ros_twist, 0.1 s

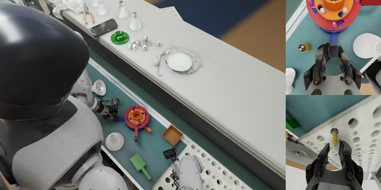R 264 -408 82, 0 0 -100, 89 -46 0, 29. L 269 104 72, 40 -46 -79, -75 -66 0, 26. Camera 64 -334 1065, 38 35 -85, 68 -74 0

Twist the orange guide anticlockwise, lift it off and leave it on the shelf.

right_twist: {linear: {x: -0.009, y: -0.003, z: 0.060}, angular: {x: 0.00, y: 0.00, z: 0.00}}
right_gripper: {position: 0.030}
left_twist: {linear: {x: 0.000, y: 0.000, z: 0.000}, angular: {x: 0.00, y: 0.00, z: 0.00}}
left_gripper: {position: 0.000}
